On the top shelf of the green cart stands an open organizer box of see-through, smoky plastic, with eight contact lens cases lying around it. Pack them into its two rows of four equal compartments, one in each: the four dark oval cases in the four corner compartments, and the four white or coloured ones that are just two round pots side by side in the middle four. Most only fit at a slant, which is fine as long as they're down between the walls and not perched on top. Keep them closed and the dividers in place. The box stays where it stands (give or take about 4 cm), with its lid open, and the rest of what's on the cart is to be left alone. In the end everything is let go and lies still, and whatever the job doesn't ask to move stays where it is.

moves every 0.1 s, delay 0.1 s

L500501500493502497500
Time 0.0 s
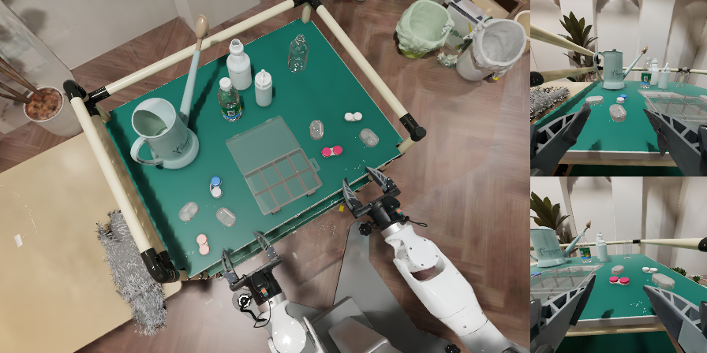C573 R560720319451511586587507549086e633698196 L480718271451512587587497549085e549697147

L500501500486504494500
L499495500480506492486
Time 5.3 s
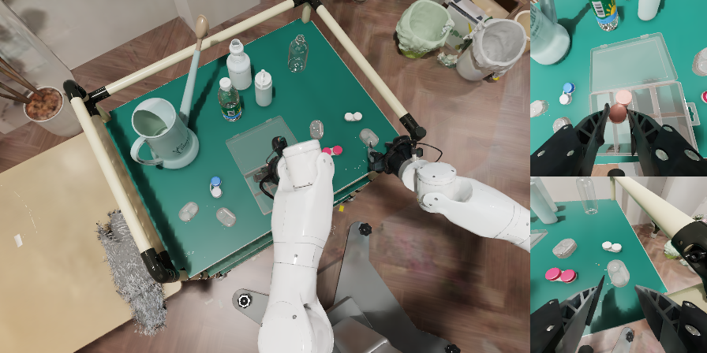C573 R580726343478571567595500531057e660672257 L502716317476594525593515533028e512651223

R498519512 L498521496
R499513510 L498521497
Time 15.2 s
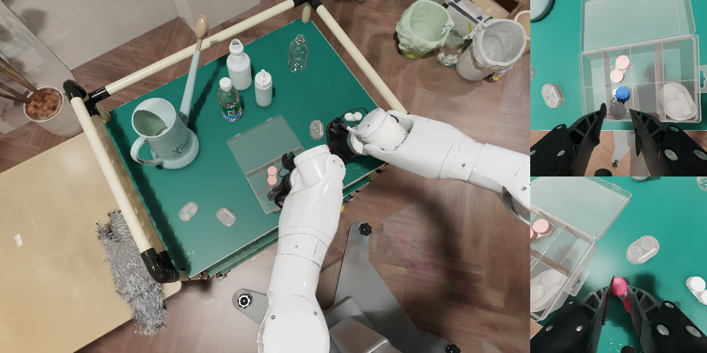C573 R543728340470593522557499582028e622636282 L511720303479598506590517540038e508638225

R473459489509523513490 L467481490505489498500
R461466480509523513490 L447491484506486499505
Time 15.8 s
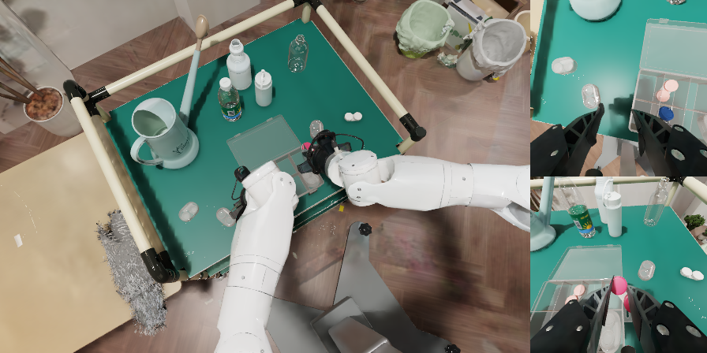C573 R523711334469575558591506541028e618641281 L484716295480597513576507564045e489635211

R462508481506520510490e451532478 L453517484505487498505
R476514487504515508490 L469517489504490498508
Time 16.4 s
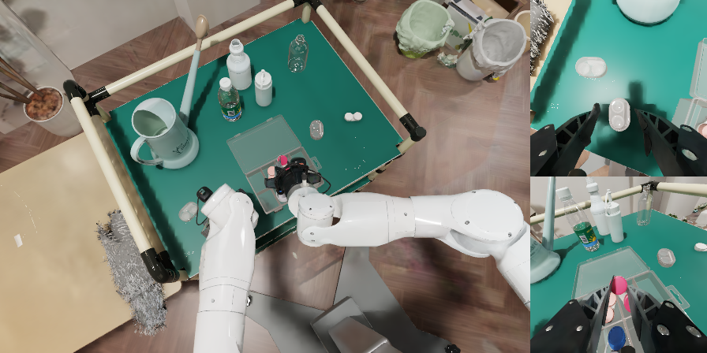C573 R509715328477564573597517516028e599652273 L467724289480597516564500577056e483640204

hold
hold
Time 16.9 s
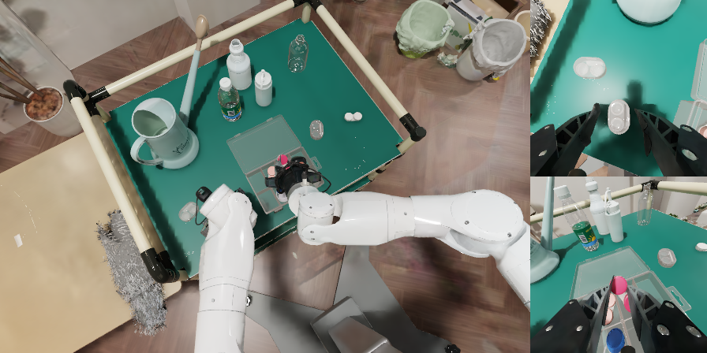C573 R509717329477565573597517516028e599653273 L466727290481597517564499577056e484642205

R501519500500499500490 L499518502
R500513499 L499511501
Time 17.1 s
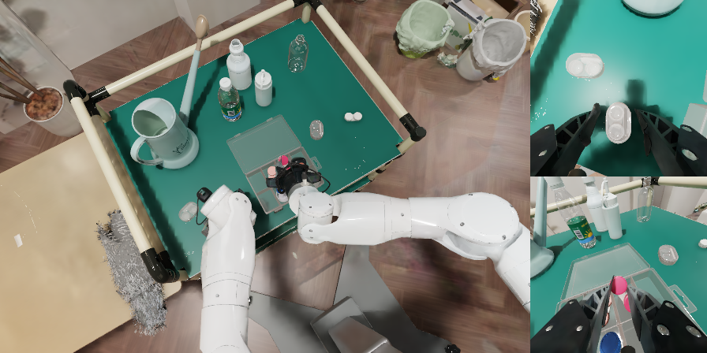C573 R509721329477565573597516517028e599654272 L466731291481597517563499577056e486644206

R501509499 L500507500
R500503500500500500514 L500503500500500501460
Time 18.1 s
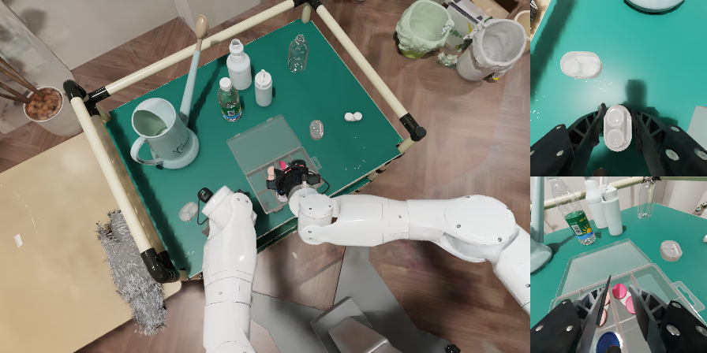C573 R509724329476565572597516517038e599656271 L465733291480596517563500577039e487645207

R501492496 L500492500
R502484494 L502479503505504504490
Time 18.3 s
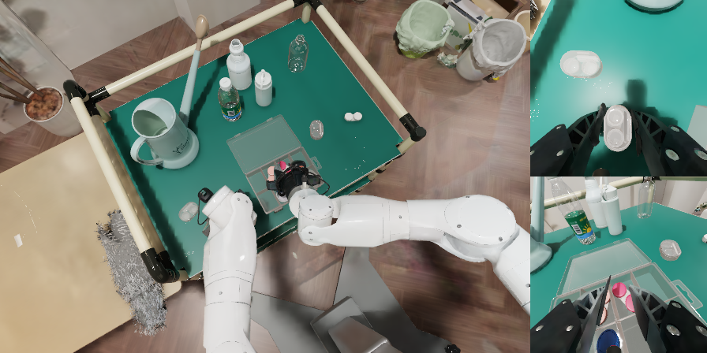C573 R510723328477565572597516517038e599655271 L466733291480597516564500577039e487644207

R503480493 L503467508511507509490
R513480504500498498500 L516461519516511513490
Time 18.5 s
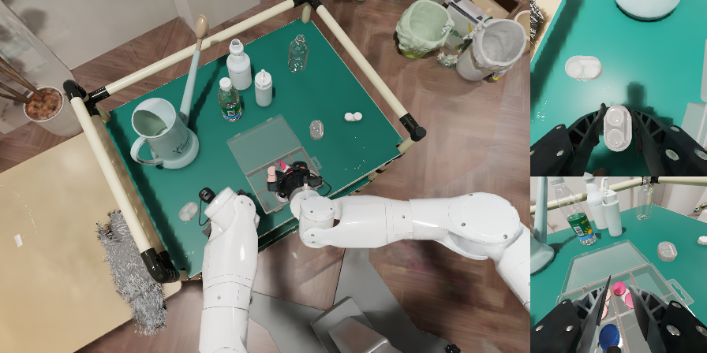C573 R510720326477565572597516517038e600654273 L466728292476595522566499575039e484643204

R524483515499496496500 L528461530519514515490
R535491531499496495500e535496513 L539470538520516516490e498506494
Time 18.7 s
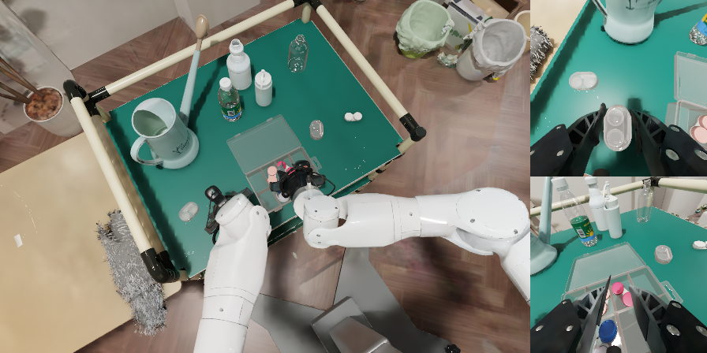C573 R514717327477566571597514519038e604652275 L469721296469588535572498569039e481640200

R535498536499495495500e533500509 L539479539520516516490e504515502
R538508538498496494508 L542492536518514513490
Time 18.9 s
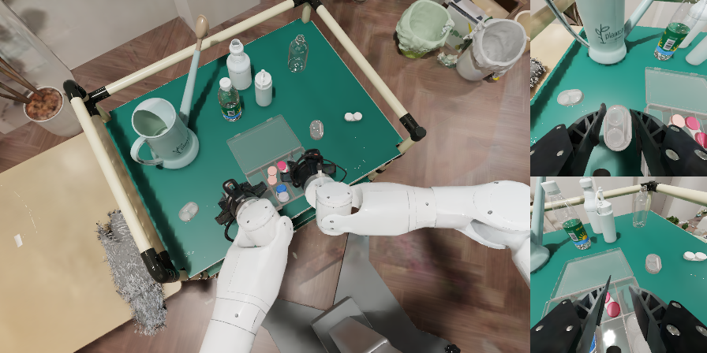C573 R520715334477567570597510523038e611651277 L476714305463577552580498560039e481641199

R536511538498496494508 L538496534516512513490
R533514536498497494509 L528502523511509510490
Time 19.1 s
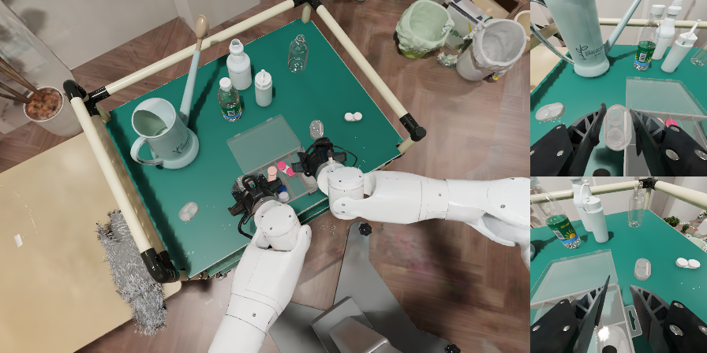C573 R527718341477570568596506526043e616651279 L484712312461565565585499552039e482644201

R530516532499497494505 L518506515507506506490
R520516521499497496507 L505504507504502503490
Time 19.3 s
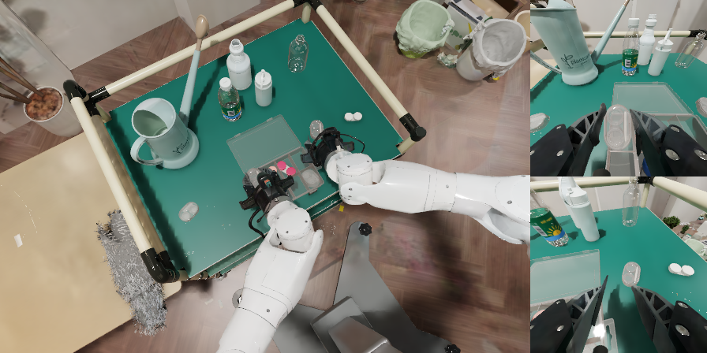C573 R534721347478572566596503529048e619650279 L489713316462558572588501547039e485646203

R513514513500499497505 L501501502
R505508505e500507498 L499498501
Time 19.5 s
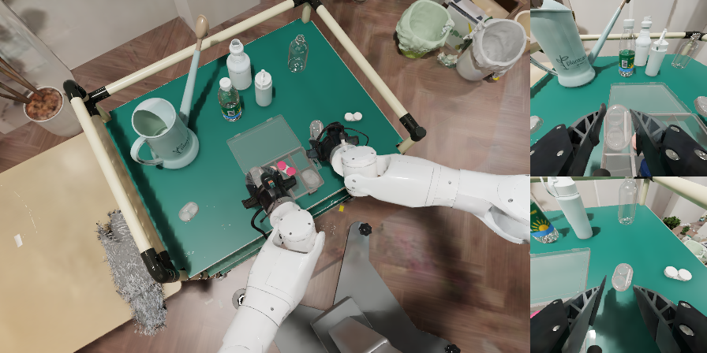C573 R537724351479572566595500531052e620650279 L490714317462556573589501546039e486647204

R501504500e501506498 L499498501
L499498501
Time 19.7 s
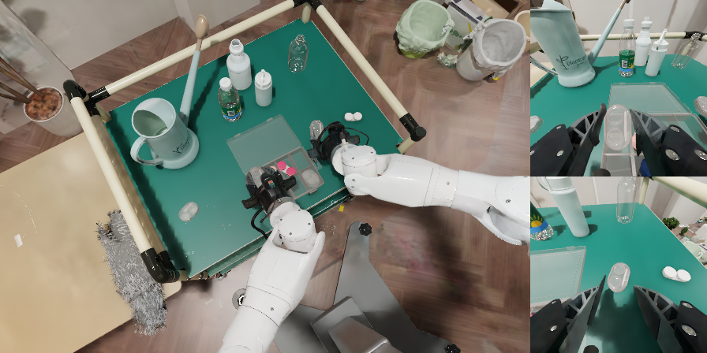C573 R538725352479572566595499531054e620651279 L490714317462556573589501546039e486647204

L499498501
L499498501
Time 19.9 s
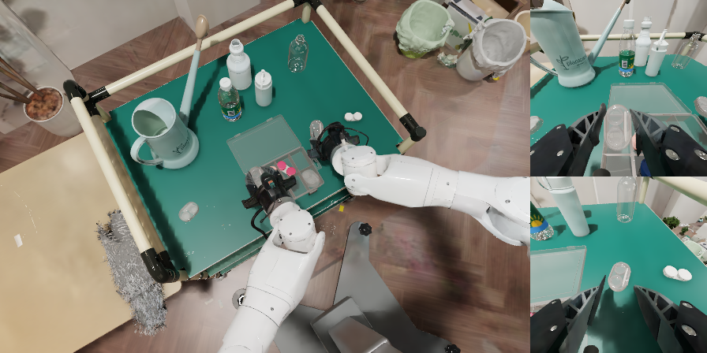C573 R538725352479572566595499531054e619652279 L490714317462556574589501546039e486647204

L499498501
L499498501
hold
R498509505 L500508501
R497518510 L500517501500499499490
R498519509 L502524499
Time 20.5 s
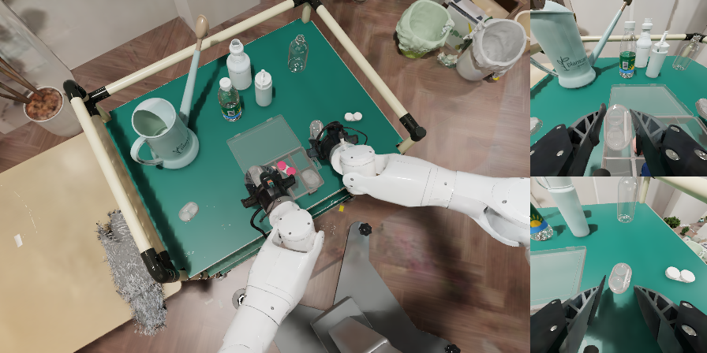C573 R537727353479572566595500531054e618653278 L490715318461555574589501546039e486648204

R500515507 L501522498
R499509504 L501515498
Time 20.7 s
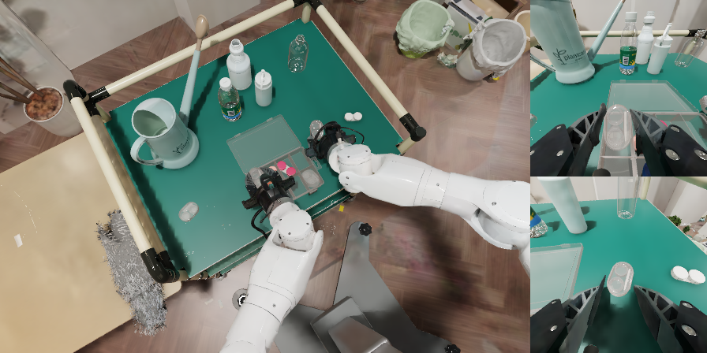C573 R537731355479572566595500531054e615654277 L490719318461556573588500547039e487650205

R500506502 L501510498
R500503501500500500460 L502506500500500500520
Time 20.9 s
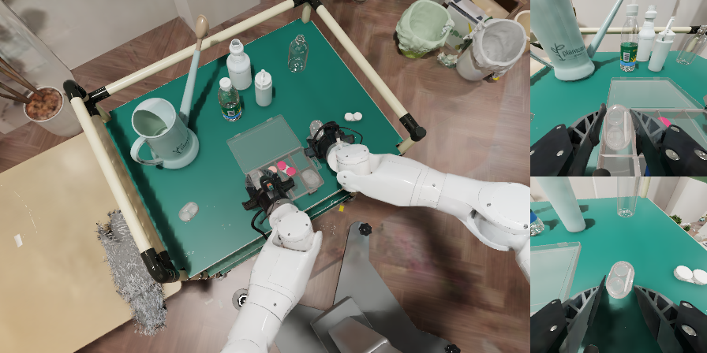C573 R536732356479572566595499531054e614655277 L490722318461556573588500547039e488651205

R500501500500500500460 L502504500500500500520
R500500500500499501460 L502502499499500500517
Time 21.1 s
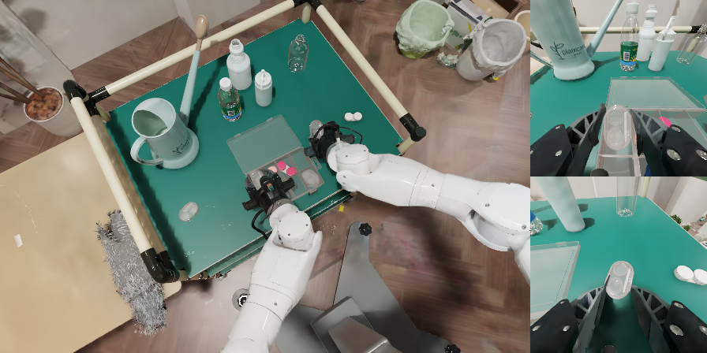C573 R537733356479572566595499530041e614655276 L490722318461556573588500547047e488652205

R500500500500499501460 L501502499
R501496501500500500460 L503498497
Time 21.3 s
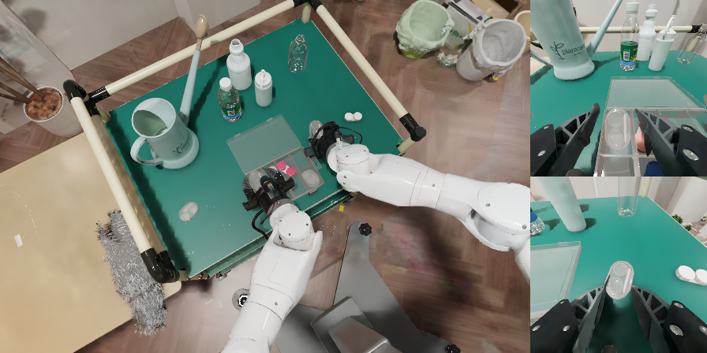C573 R536733356479572566595500531041e614655277 L490722318461556573588500547057e489652205

R500492500 L503493495
R497476496494494499490 L504486492
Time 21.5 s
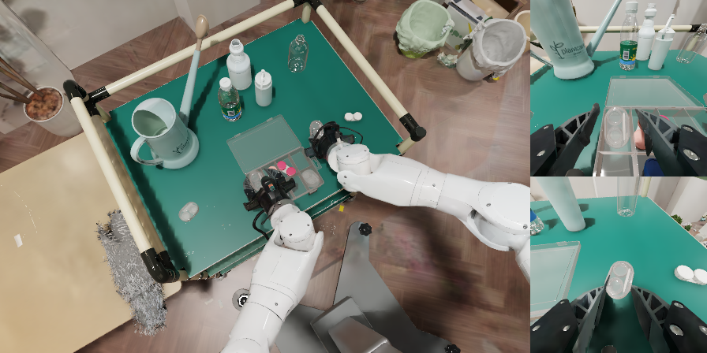C573 R537732356479573566595500531041e614654277 L491722317461556573588500547057e488651205

R496464493488488497490 L504481491
R486454479483483497490 L487481483500490499500
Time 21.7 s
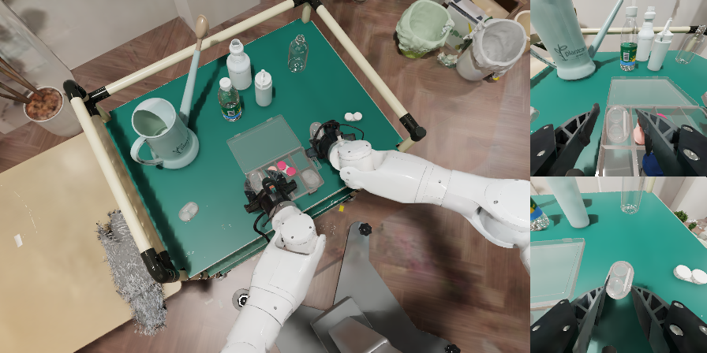C573 R536729353477578559593499537041e616651278 L491719315461556573588501547057e487650204

R477455461479479496490 L467484475500479498500e494504490
R473467454480479496490e489481503 L451494472499472498505e499511492
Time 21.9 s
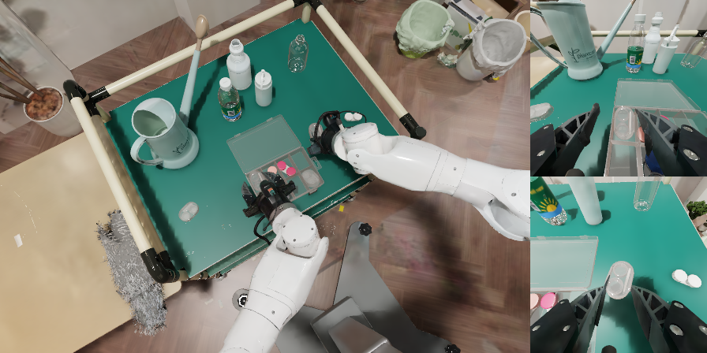C573 R534721347474586543587502549041e617645280 L487715311454557568583500556057e485649202

R474479456482482497490e480488499 L444504471499469497505
R480494466486487498490 L440511471499469497507
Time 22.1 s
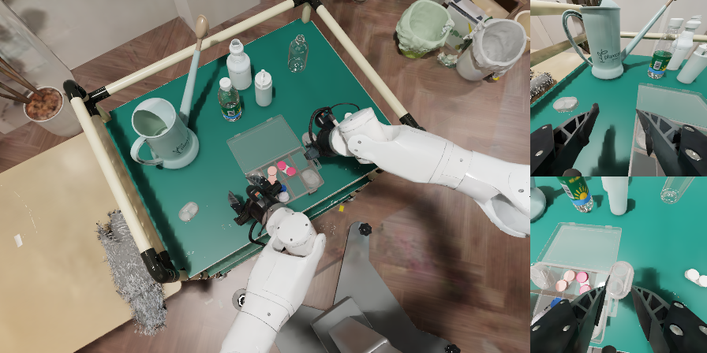C573 R529716337472592525579508561041e615642281 L476715305441558557569500572060e485651201

R488499481492492499490 L440513473499469498505
R496501492496497499490 L445518475498471498507
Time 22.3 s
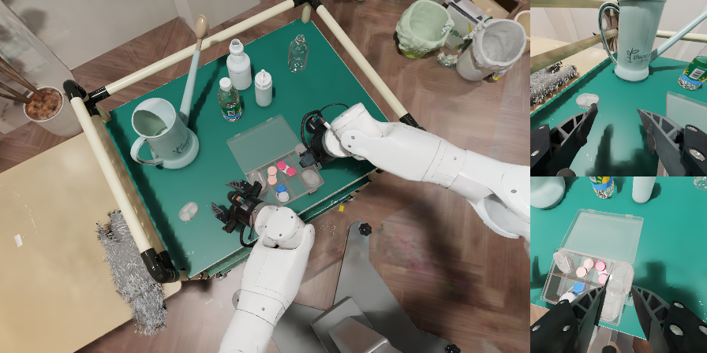C573 R525715330471595514574513567041e611641280 L463717300431559542551499586065e487653202

R499499498e497489501 L452520479498473498505
Re499486502 L469520485499480498508e524513518
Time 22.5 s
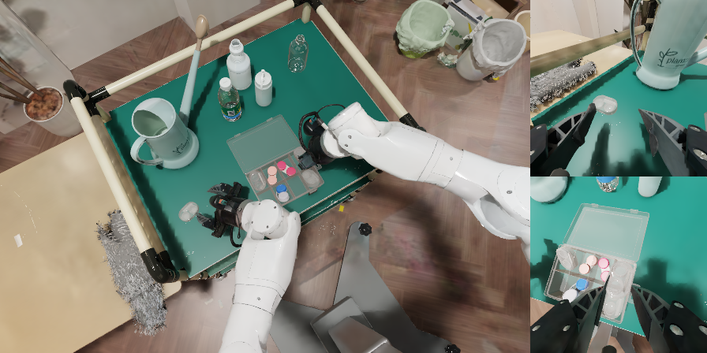C573 R524716329471595511573514567041e609640280 L452720295425560526533499595069e490655205

R501498503 L484518491499487499505e524512516
L495513496499494499500
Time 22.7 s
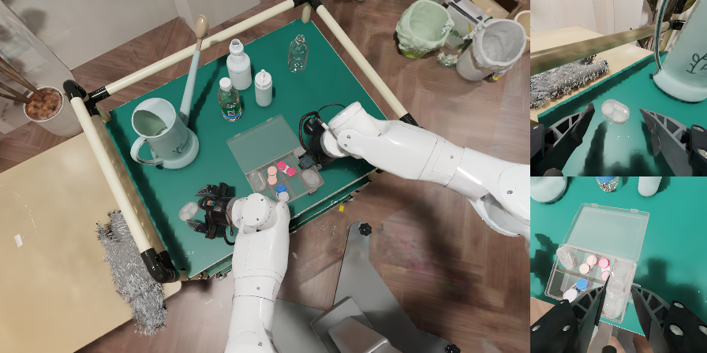C573 R524716329472595511573514567041e609638280 L446724292422561516520499598074e495657209

R499498500 L499505499
hold
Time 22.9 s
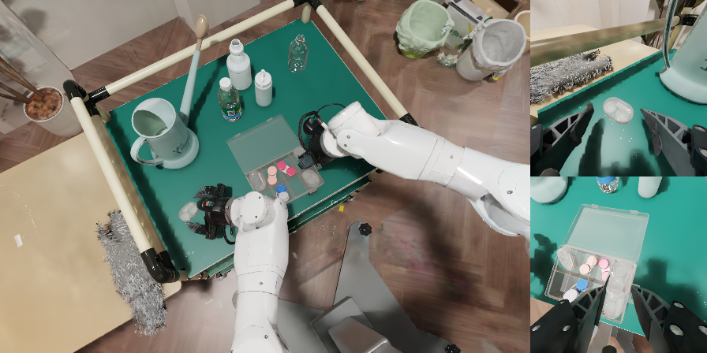C573 R524715329471595512573514567041e609637280 L446726292422561513517500599075e497658210

hold
hold
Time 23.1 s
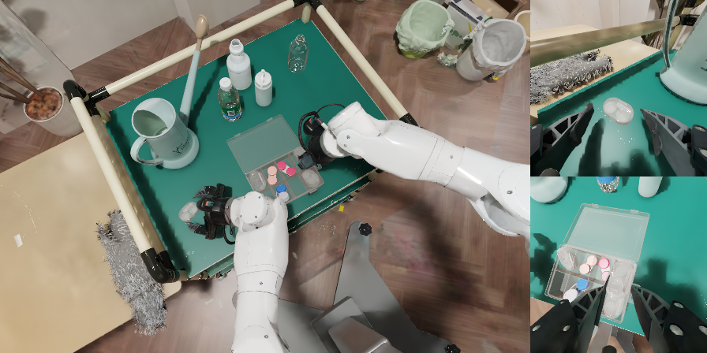C573 R524715329471595512572514568041e609637280 L445726292422561513517500599075e497658210

hold
hold
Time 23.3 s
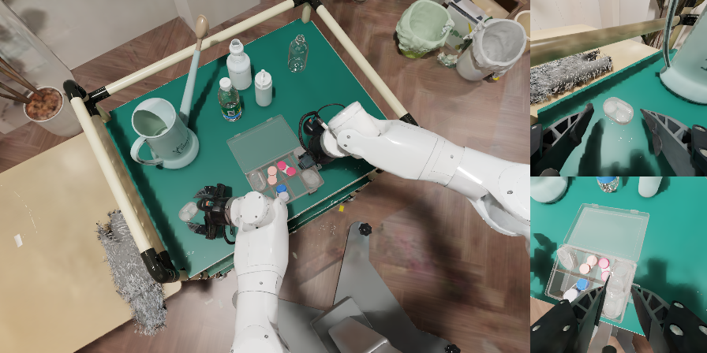C573 R524715329471595512572514568041e609637280 L446726292422561513517500599075e497658210

hold
R500508499500499501490 L494508501
R500515498500497501490 L487516502
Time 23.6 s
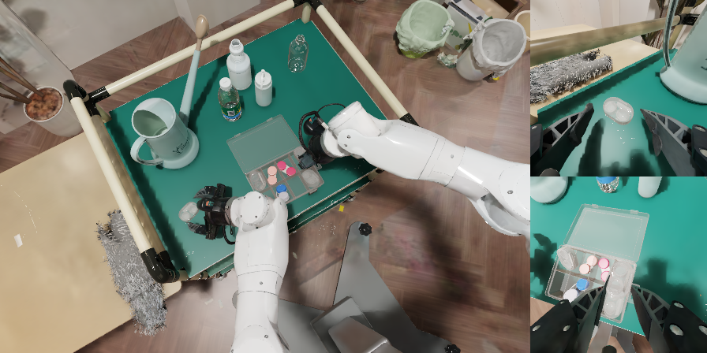C573 R524715329471595512572514568041e609637280 L445726292422561514517500599075e498658211

R502520497 L487517499
R501518499499499500490 L490513498
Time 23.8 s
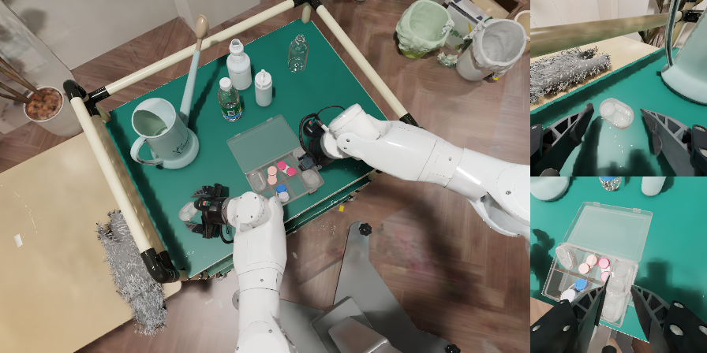C573 R524718329470595511571514569041e609638280 L443730293422561514518500598075e500659212

R499513498e495497499 L494508499
R501509499e496493500 L497505499
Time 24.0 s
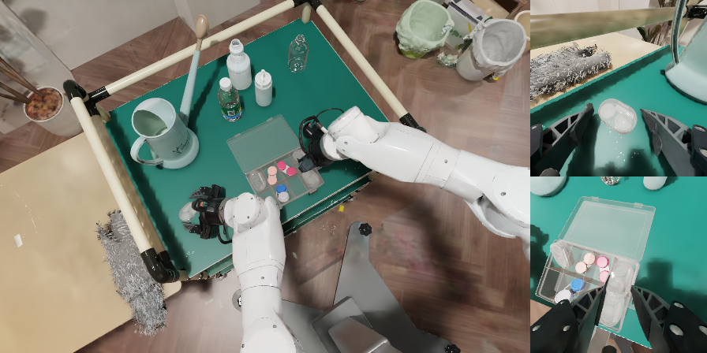C573 R524721328469595510570516569041e609639280 L441732293422561514517500598075e503660214

R502503501501499499520 L499502500500499499460
R500500501501500499520 L500501500500499499460
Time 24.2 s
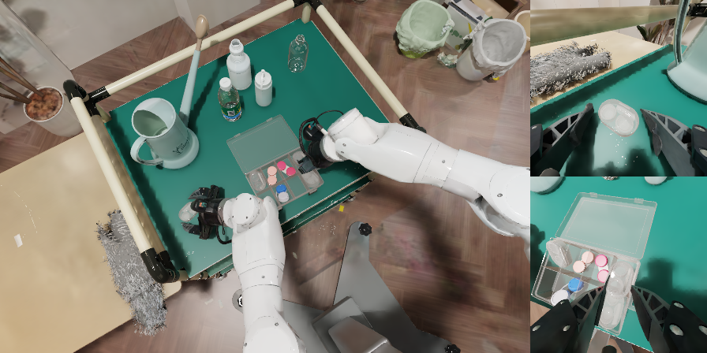C573 R524723328469595510570516570042e608638280 L440733292422562513517500599068e504660214

R499499501501500500517 L500499500500500500460
L500499500500500500460
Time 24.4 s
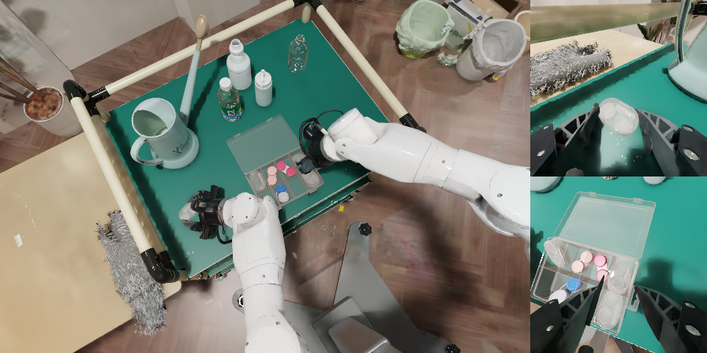C573 R524723329470595510570515570058e608638280 L440733292423562513517500599057e504660215

R501495499e499489501 L499495500500500500460
R503491500e501485502 L499490500500500500460
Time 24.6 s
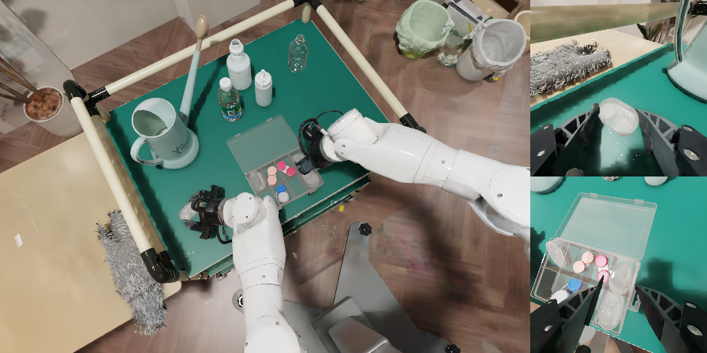C573 R524722328469595510570516570059e608637280 L441733292423562513517500599057e504660214

R505484502 L506478502502497493490
R504480501 L514468504504493486490
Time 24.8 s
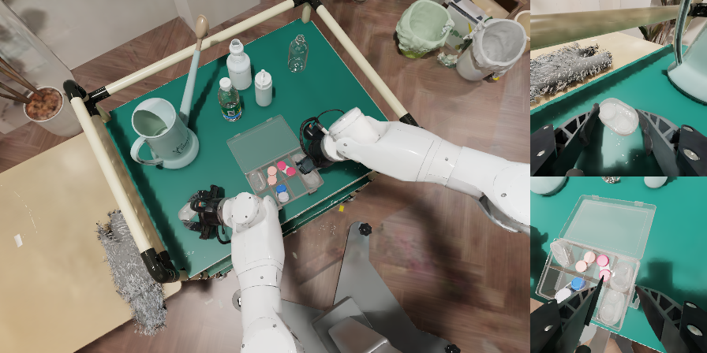C573 R525720328469595510570515570059e609634280 L441731292424564512515500599057e502659213

R515480511506510500500 L534463510507489479490
R525483523511520500500 L552466512508487474490
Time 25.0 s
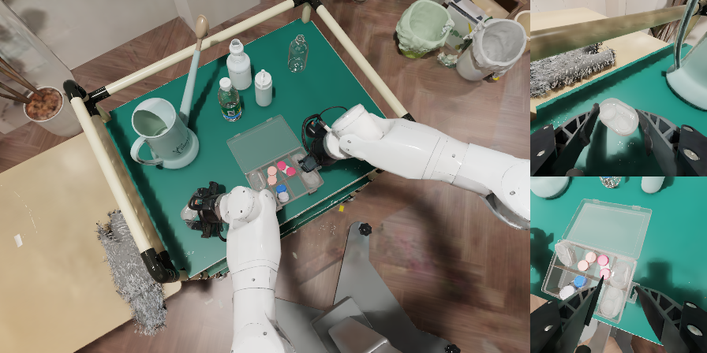C573 R526716329470594513572514568059e611632281 L446725292432573508508496600057e498655213

R535493530514524500500 L563474515509487472490
R537499534516526500500 L563480514509486473490
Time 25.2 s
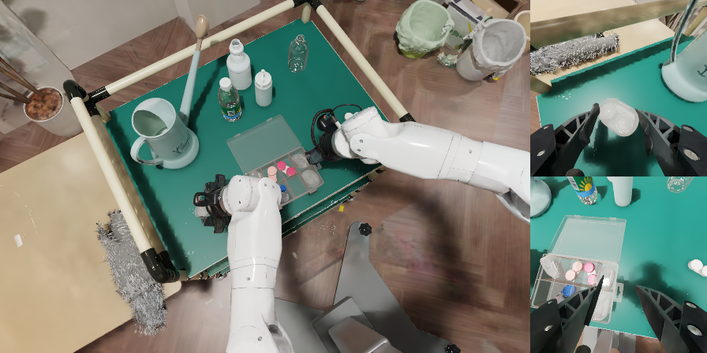C573 R533713336473592527583508555059e617630282 L457719294447584506496490599057e497652213

R541507535515528500506 L566488514508487473490
R540512535515528500506 L567491514508487472490
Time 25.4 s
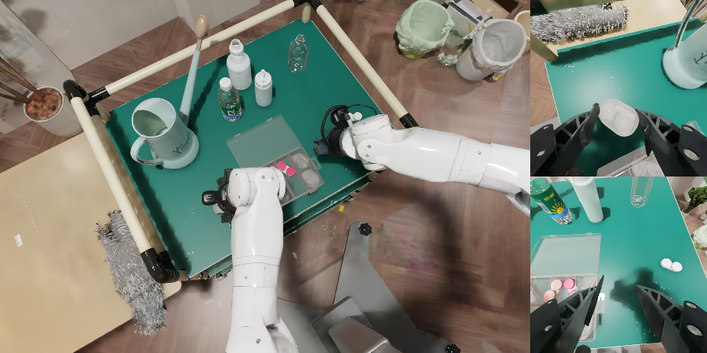C573 R541713344480588544593502538061e621631283 L471717296464593507484487598057e497651214

R541516535515528499506 L561495512507488474490
R541518536516529499500 L557500509506489476490
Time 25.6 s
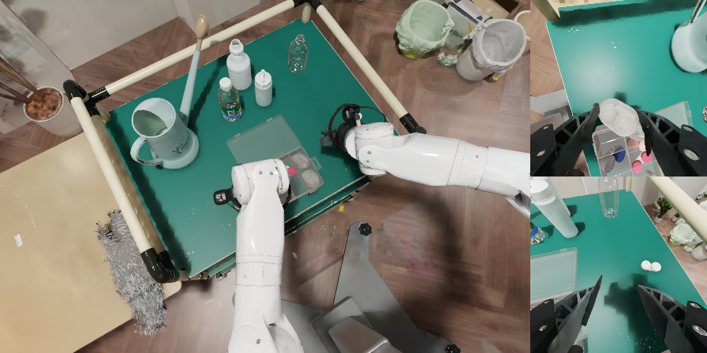C573 R549714352491582557599499517065e622633283 L484715299482598509471486595057e499652215

R535522531514526500500e482533493 L541503506504492483490
R531525527513524500500e476536490 L527504504503495488490
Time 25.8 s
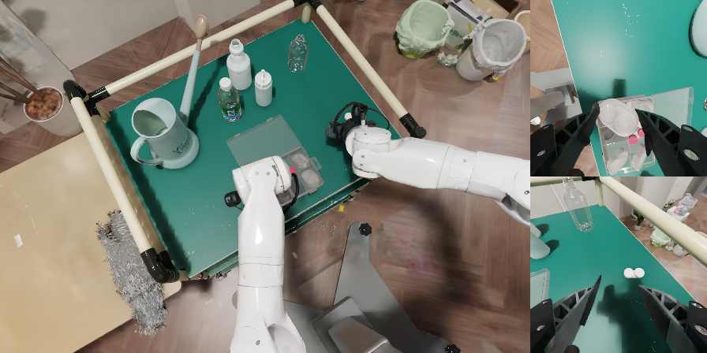C573 R557717360503574567600498497067e619638282 L494715300497599512462488592057e499653215

R520525515508518500500 L513503502502498494490
R510521506505512499500 L505501500
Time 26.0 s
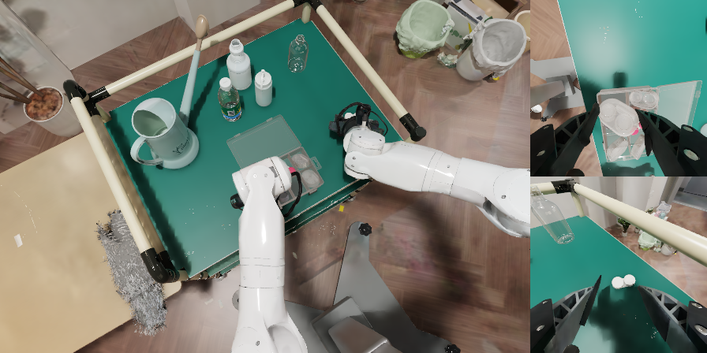C573 R563722365514568572598500481067e614644280 L499716301503599514459489590057e500655215

R505511502503506500500 Le496494500
R503505500 Le496493500
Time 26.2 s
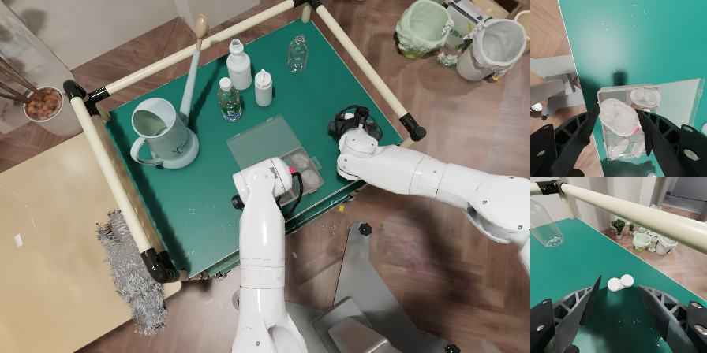C573 R564725366519566573597500474067e610648278 L500716301505599514459489590057e500655214

L496498500
L499498501
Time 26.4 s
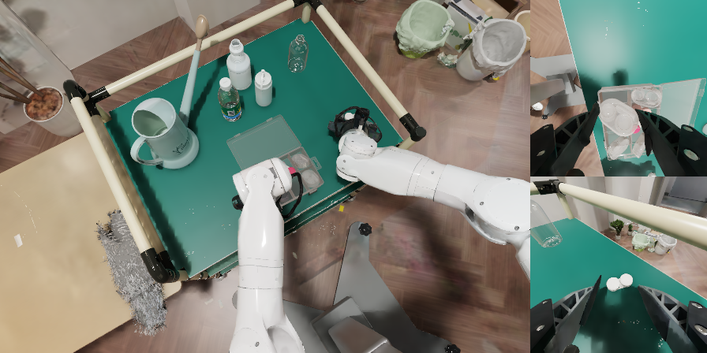C573 R564726366520566573596500474067e609648278 L500716301504599514458489590057e499654214

hold
hold
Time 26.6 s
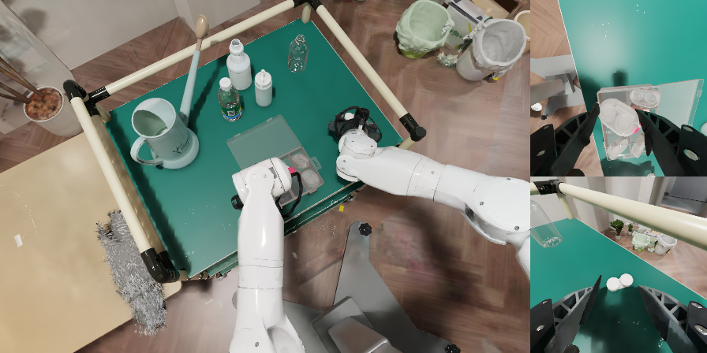C573 R564726366520566573596500474067e609648278 L499716301504599514458489590057e499654214

hold
hold
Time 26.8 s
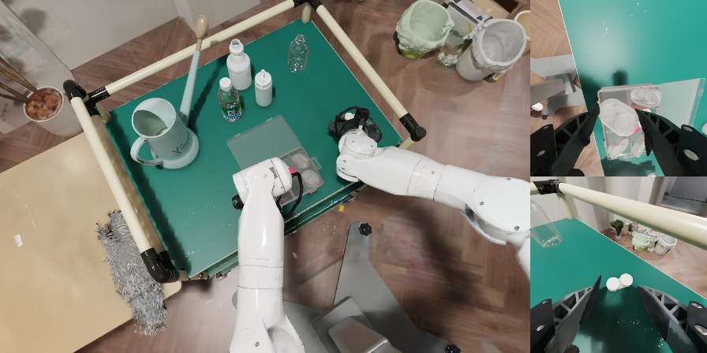C573 R565726366520566573596500474067e609648278 L500716301504599514459489590057e499654214

hold
hold
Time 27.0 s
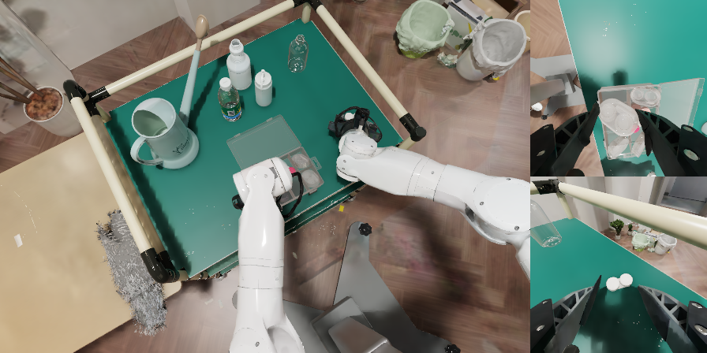C573 R565726366520566573596500474067e609649278 L500716301504599514459489590057e499654214

R502509505 L499507499
R504517510 L499513498499499500490
R503517509 L500517496
